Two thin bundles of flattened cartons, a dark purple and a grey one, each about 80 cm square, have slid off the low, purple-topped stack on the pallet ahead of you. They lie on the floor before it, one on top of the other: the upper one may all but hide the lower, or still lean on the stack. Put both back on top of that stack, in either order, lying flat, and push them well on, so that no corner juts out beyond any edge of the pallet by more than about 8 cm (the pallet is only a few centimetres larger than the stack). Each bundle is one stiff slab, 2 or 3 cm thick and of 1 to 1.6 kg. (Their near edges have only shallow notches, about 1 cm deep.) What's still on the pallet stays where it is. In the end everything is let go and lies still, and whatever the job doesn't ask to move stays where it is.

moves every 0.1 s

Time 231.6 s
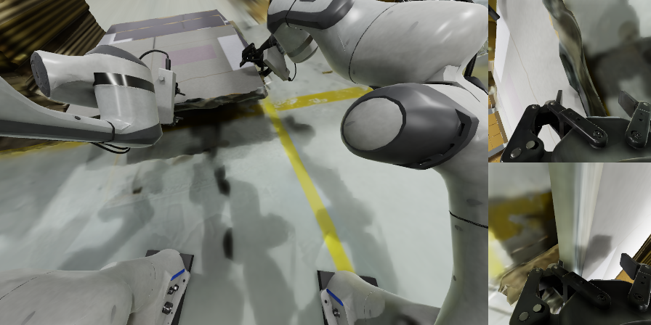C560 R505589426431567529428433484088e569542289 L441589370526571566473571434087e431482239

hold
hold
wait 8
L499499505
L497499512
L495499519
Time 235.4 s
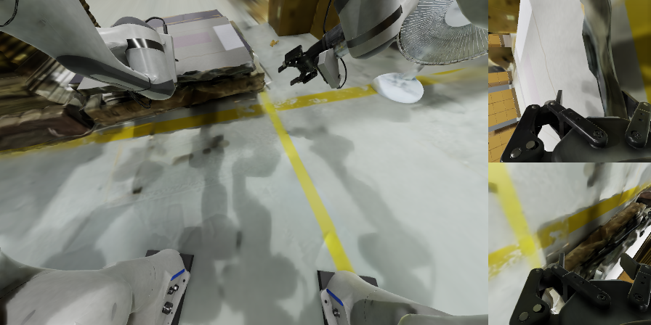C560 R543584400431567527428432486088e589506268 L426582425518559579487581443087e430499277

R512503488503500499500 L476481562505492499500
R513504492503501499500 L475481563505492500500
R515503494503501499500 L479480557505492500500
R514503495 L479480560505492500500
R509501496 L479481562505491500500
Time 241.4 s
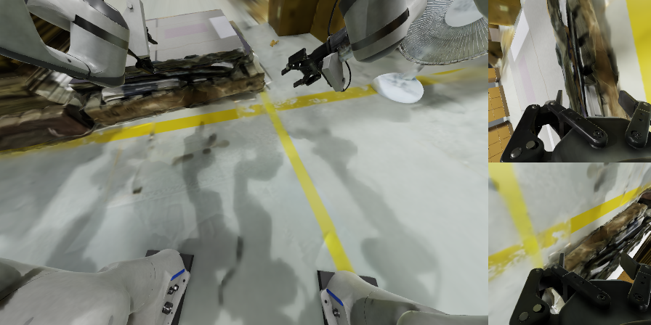C560 R546585397431567529428433485088e590504265 L413565422517566573489575435087e429493269

hold
hold
hold
hold
hold
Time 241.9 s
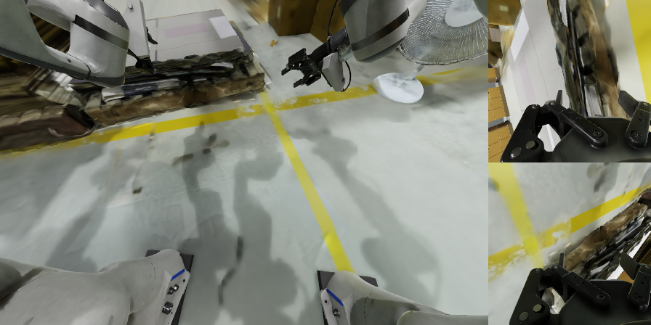C560 R546585397431567529428433485088e590504265 L413565422517566573489575435087e429493269

hold
hold
hold
hold
hold
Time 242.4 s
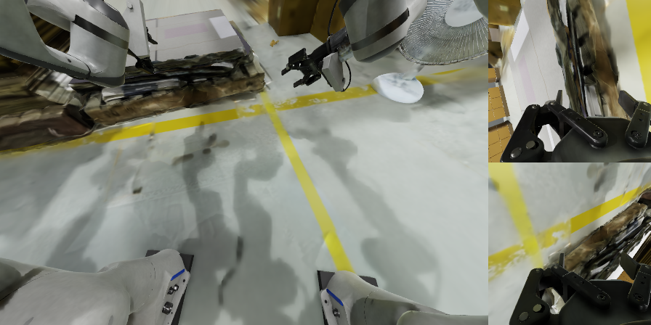C560 R546585397431567529428433485088e590504265 L413565422517566573489575435087e429493269

done
